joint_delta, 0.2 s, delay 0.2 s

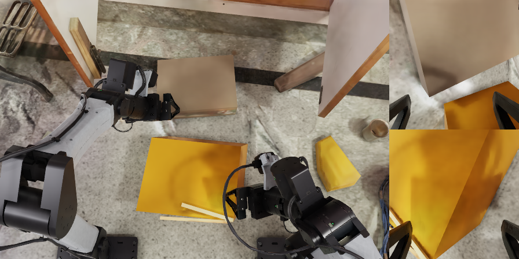R joints 32 34 30 -51 -17 26, 129 -113 118, 30 53 -79, 27 -84 -46, 98. L joints -12 97 61 -28 25 -14, 359 102 81, 29 -49 -82, -13 -87 48, 98. Camera -5 2 872, 36 1 -93, 1 -100 -1

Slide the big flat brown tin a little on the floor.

R531527474593537579500 L509530488565518508500
